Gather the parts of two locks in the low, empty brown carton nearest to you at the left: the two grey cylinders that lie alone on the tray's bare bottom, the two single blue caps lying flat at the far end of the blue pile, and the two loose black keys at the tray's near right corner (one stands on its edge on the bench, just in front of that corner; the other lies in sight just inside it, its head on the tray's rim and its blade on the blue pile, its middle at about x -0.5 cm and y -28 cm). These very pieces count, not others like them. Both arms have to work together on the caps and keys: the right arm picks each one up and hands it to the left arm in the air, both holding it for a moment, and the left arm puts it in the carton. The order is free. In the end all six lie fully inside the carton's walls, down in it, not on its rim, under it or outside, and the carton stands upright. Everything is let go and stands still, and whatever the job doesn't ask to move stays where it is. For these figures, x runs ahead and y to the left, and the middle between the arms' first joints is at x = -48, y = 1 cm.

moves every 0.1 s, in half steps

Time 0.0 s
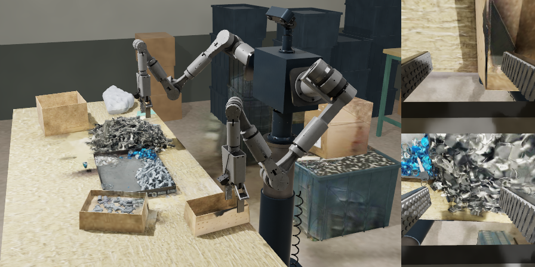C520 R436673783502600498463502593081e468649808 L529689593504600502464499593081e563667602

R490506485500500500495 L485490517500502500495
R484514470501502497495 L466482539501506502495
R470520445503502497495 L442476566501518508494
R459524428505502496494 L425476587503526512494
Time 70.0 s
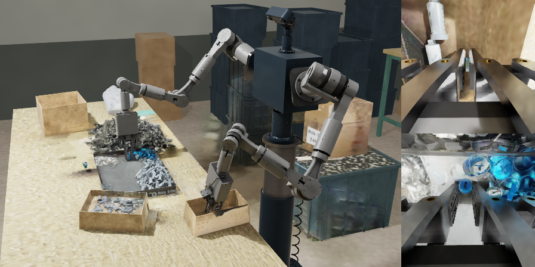C520 R421708742502600491594501535017e479651780 L509706615482592536459460582009e586667583

L500500500500500500513
hold
hold
hold
hold
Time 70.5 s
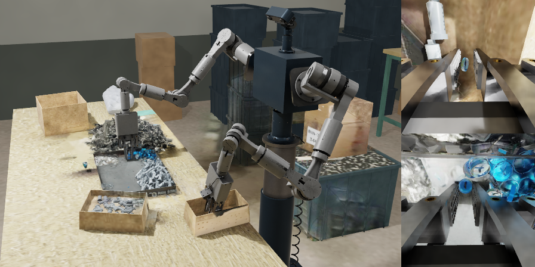C520 R420708742502600491594501534017e479651781 L509706615482592536459460582016e586667583

R501490497
R501480497
R500464489499494503500 L500486496
R502452482498488507500 L505472490
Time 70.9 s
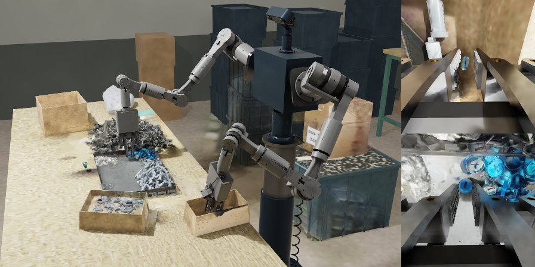C520 R421704742502600491593501537017e478651780 L509705615483592536459460582016e585666583

R503444469497476514500 L503442490
R505444457495464519500 L503416490
R506448448492454524500 L476412505500500506500e444478498
R505454447493450526500 L458420519501502508500e433478509
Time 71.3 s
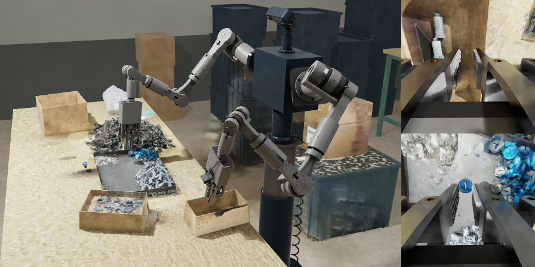C520 R422692732489598486577517561017e479651780 L508689615481591536459459582016e577662581

R507468446493448526500 L424446542505504513500
R507478446491448527500 L397470555507506517500
R509490447491448527500 L388484565507508519500
R509498447493448526500 L381486568507508519500
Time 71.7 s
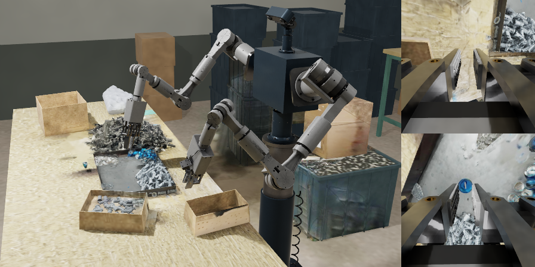C520 R423687720478594473542534584017e481655783 L486683626472586542468451581016e564659587

R509502447493448526500 L381486570507508519505
R507502448493448526500 L381482568507508519505
R508502450493450526500e501516536 L382480567507506519500
R510502449493450526500 L382476566507506519500e440480556
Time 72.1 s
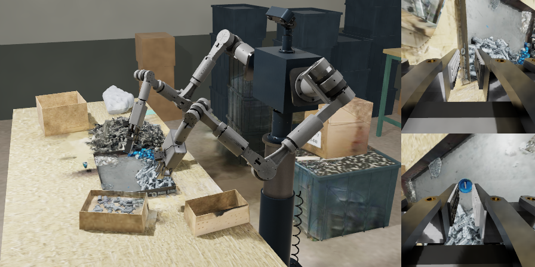C520 R425687708473586458499544590017e483658789 L461679640462579548480443580019e552655596

R510502449493448526500 L382476566507508519500e441474557
R510502449493448526500 L381476568508508520500
R508502450493450526500 L386480566507508519500
R508504450493450526500 L389480567507506517500
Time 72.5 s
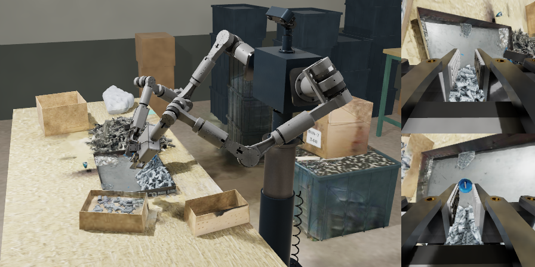C520 R427686696475578442456544578017e482660795 L435675653454571554493437577019e540649607

R509504447493448526500 L418496564506504515500
R509504447495448526500 L448514563504504511500
R508502450495450526500 L481530550
R507498448493450526500 L505536539
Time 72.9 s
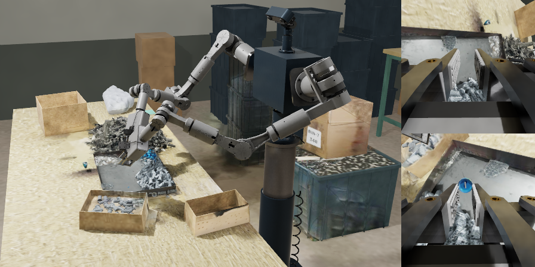C520 R429687684485571431421534552017e479658796 L426678665450565557500434575019e536647614

R508500450492450524500 L508522520
R508500450492452523500 L505508507e502498489
R506500459495462519500 Le500492483
R505500468497472514500 L499502496
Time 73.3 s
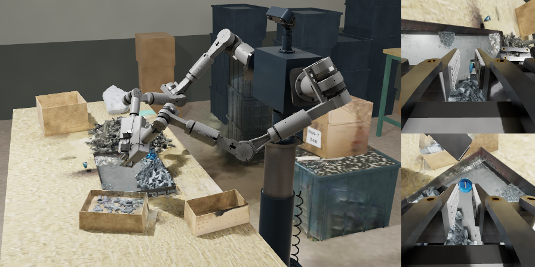C520 R430688675497566425405521522017e476653793 L427680667451566557500434575019e537648614

R504500483498486507500
R502498495
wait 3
L502504506
L503510512
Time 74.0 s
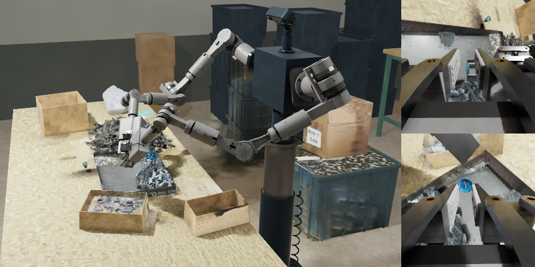C520 R430688674499566425404520518017e475652792 L427680667451566557500434575019e537648614

L504516516
L505520517
L507520517
L508516514e505502491
